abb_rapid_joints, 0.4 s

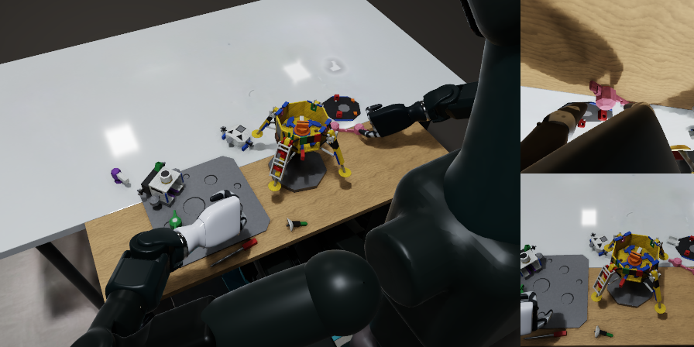R joints -55 -59 88 20 -112 11 -30, 499 -277 40, 62 18 -76, -27 96 0, 43, tips -28 49 215, -21 106 209, -28 67 143, -46 80 131, -69 89 130. L joints -24 65 -44 -9 118 -8 50, 357 205 106, 54 -49 -69, -38 -87 32, 41, tips 5 61 219, 0 122 214, 16 73 153, 34 84 140, 58 94 142. Camera -140 383 901, 56 -28 -78, -45 -89 0
T_ROB_R: MoveAbsJ [-55.3,-58.6,88.1,19.9,-112.2,10.8,-29.5], vmax, fine, tool0;
T_ROB_R: g_MoveTo 42.6;
T_ROB_R: Set_thumb [-28.2,48.6,215.1];
T_ROB_R: Set_index [-21.1,105.9,208.6];
T_ROB_R: Set_middle [-27.9,66.7,143.0];
T_ROB_R: Set_ring [-45.8,80.1,131.0];
T_ROB_R: Set_little [-69.2,89.4,129.7];
T_ROB_L: MoveAbsJ [-23.6,64.9,-44.1,-9.3,117.6,-8.4,50.0], vmax, fine, tool0;
T_ROB_L: g_MoveTo 41.3;
T_ROB_L: Set_thumb [5.5,61.4,219.0];
T_ROB_L: Set_index [0.3,121.8,214.1];
T_ROB_L: Set_middle [15.7,73.3,152.6];
T_ROB_L: Set_ring [34.2,84.0,140.3];
T_ROB_L: Set_little [58.2,94.3,142.2];

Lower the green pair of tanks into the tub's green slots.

T_ROB_R: g_MoveTo 47.6;
T_ROB_R: Set_thumb [-28.2,48.7,215.1];
T_ROB_R: Set_index [-21.1,105.8,208.6];
T_ROB_L: MoveAbsJ [-26.1,69.5,-44.1,-3.9,116.1,-13.6,50.2], vmax, fine, tool0;
T_ROB_L: g_MoveTo 47.8;
T_ROB_L: Set_thumb [5.6,62.2,219.0];
T_ROB_L: Set_index [0.4,121.3,214.1];
